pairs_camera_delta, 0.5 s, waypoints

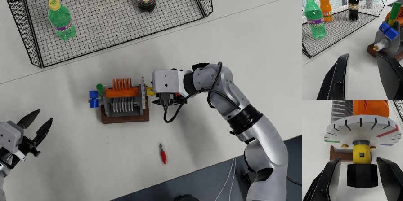R 11 -21 854, -72 15 68, -6 -99 15, 44. L -250 40 821, 53 -72 45, 84 51 -17, 33. Camera 917, 0 -31 -95

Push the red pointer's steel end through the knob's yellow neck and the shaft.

R: position x=+37 y=-1 z=-29 rotation rx=+3.1 ry=+2.1 rz=-3.7 grip=+1 | L: position x=+0 y=+0 z=+0 grip=-1
